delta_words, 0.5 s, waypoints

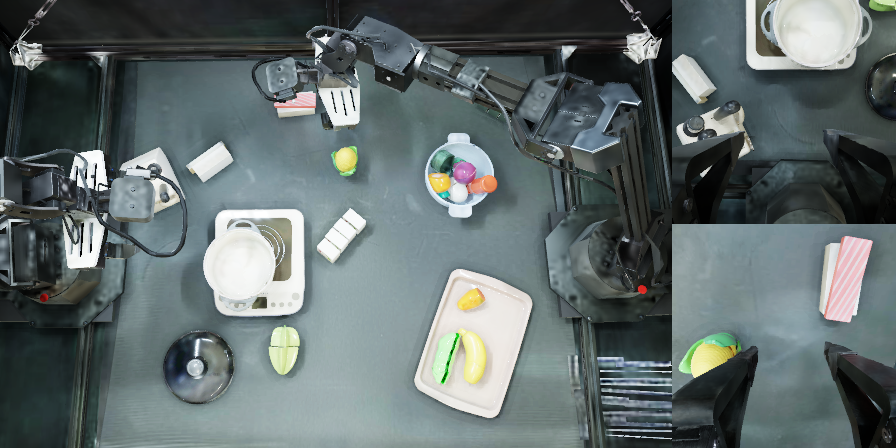R -17 905 414, -23 97 -5, -18 0 98, 49. L -288 785 186, 35 94 2, 2 1 -100, 61. Camera 994, 0 97 23, 100 0 0

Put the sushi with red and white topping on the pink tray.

R left 29 up 7 away 34 cw 3 tipleft 1 open 1 L right 0 tipaway 0
